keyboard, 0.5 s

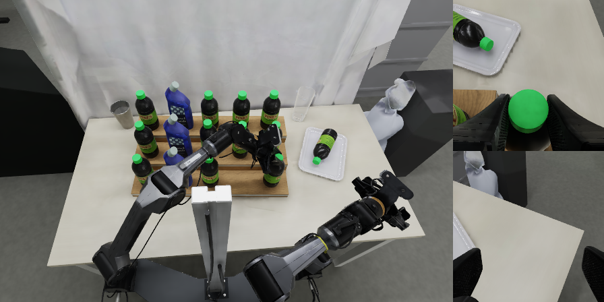R 456 677 298, 71 54 46, 54 1 -84, 86. L 182 761 481, 74 67 2, 1 1 -100, 30. Camera 976, 0 83 56, 100 0 0

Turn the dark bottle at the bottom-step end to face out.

L> a2 f20 k1 j2 x28
